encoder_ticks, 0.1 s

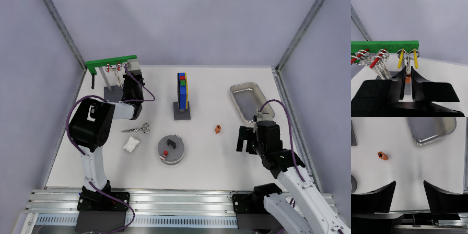R joints 12 43 29 -32 11 11, 223 -283 104, 71 -4 -71, -6 -100 0, 84. L joints -17 118 62 59 -29 4, 556 229 172, 98 21 5, 22 -98 -3, 11. Camera -110 12 854, 52 2 -85, 2 -100 -1
2180,2537,2374,1689,2170,2177,84,1856,3388,2757,2721,1720,2088,11

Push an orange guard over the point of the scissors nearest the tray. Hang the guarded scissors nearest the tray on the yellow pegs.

2180,2537,2374,1689,2170,2177,84,1859,3402,2758,2735,1729,2080,0
